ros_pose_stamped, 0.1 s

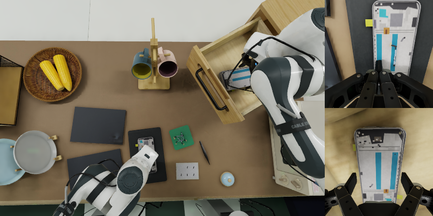R 686 -314 228, 0 0 -100, 98 19 0, 88. L 354 98 32, 0 0 -100, 10 -99 0, 1. Camera 468 28 873, 16 -4 -99, -2 -100 3
right_pose: {position: {x: 0.6857, y: -0.3141, z: 0.2280}, orientation: {x: -0.637, y: -0.771, z: 0.002, w: 0.001}}
right_gripper: {position: 0.0875}
left_pose: {position: {x: 0.3543, y: 0.0981, z: 0.0316}, orientation: {x: 0.999, y: 0.051, z: 0.002, w: 0.001}}
left_gripper: {position: 0.0014}

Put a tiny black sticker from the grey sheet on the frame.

right_gripper: {position: 0.0871}
left_pose: {position: {x: 0.3546, y: 0.0969, z: 0.0334}, orientation: {x: 0.999, y: 0.051, z: 0.002, w: 0.001}}
left_gripper: {position: 0.0000}
